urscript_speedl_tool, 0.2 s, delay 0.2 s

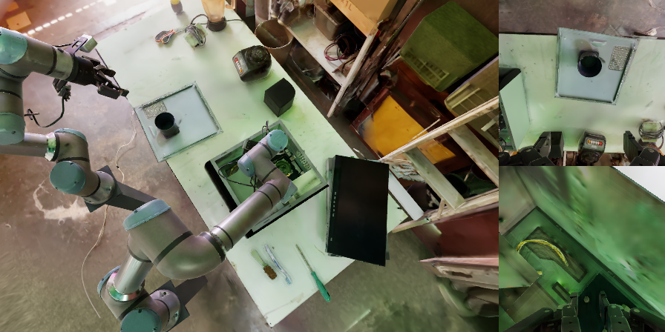R 21 1110 359, -25 96 8, 27 -1 96, 29. L -426 717 496, 40 87 28, -59 1 81, 87. Camera 1158, 0 96 28, 100 0 0

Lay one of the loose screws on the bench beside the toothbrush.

speedl(in_tool([-0.002, -0.001, -0.002, 0.00, 0.00, 0.00]), a=5) # right
rq_move(173) # right
speedl(in_tool([0.000, 0.000, 0.000, 0.00, 0.00, 0.00]), a=5) # left
rq_move(1) # left
